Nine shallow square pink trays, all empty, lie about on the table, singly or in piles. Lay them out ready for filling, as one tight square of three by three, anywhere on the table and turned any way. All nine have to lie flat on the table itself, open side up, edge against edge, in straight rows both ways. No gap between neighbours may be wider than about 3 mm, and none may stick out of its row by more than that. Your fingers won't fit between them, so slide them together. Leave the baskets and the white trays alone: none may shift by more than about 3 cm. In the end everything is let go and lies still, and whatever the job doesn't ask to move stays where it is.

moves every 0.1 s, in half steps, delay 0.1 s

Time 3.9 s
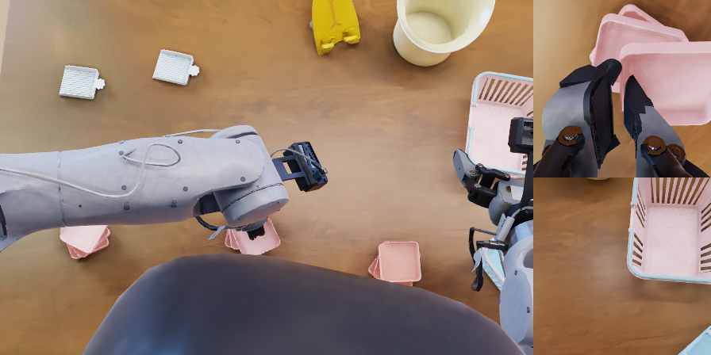C576 R576699310503557582600505492121e561696188 L496741289500600500532500405001e421660282

L567518414500574500500
L557524425498574501500
L534528453501552502500e556484513
L521526471501532502500e541480513
L504516491501516502500
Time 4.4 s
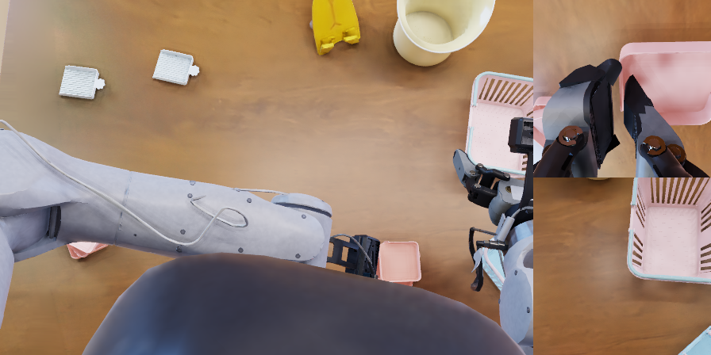C576 R576699310503557582600505492121e561696188 L508746274501600500479500402001e434658284

L499506496
L496502499
L496502499
L496502499
hold
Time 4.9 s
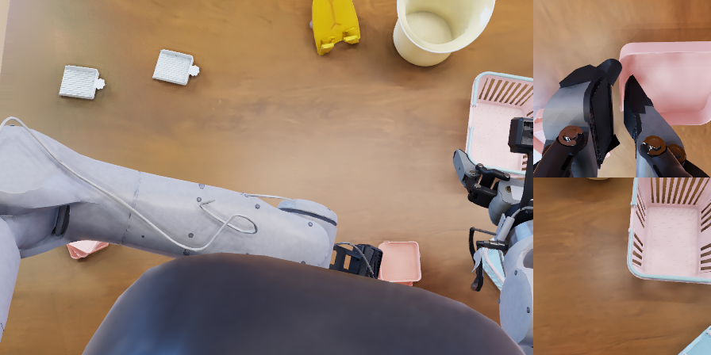C576 R576699310503557582600505492121e561696188 L508747274500600500477500403001e436657285

hold
hold
hold
L500510500
L499518498
L499526498
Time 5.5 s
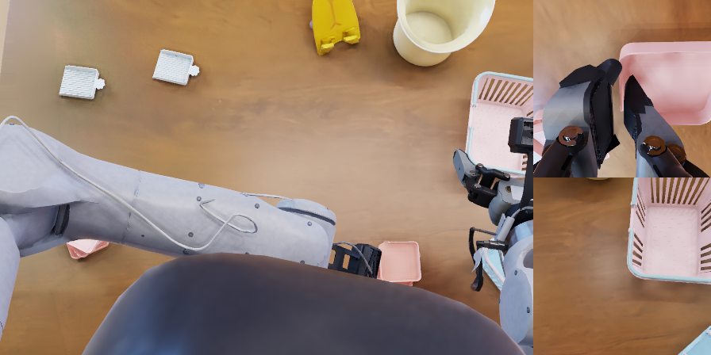C576 R576699310503557582600505492121e561696188 L508748274500600500477500403001e436657285

L501528496
L501520496e513494502
L501512496e512490505
L501504502
hold
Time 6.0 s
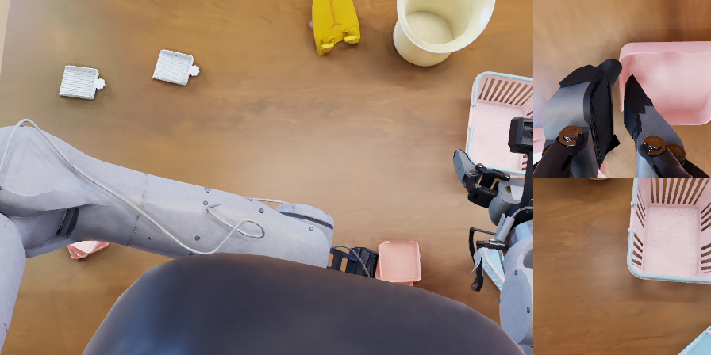C576 R576699310503557582600505492121e561696188 L508752273500600500477500403001e438657285

hold
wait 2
Le506492505
Le506492505
L501502502
hold
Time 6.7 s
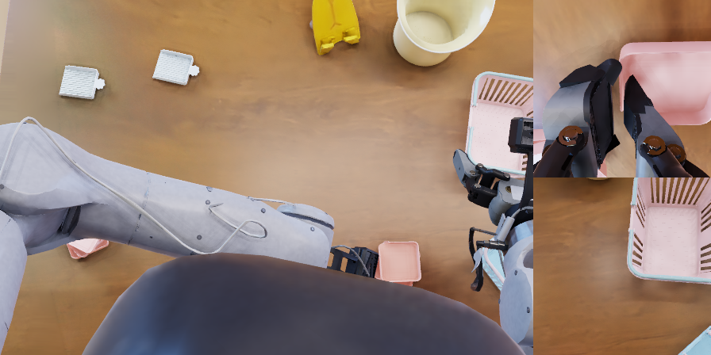C576 R576699310503557582600505492121e561696188 L508753274500600500477500403001e438656285

hold
L499498498500502500524
L499496498500502500524
L500482500500500500518
L500470500
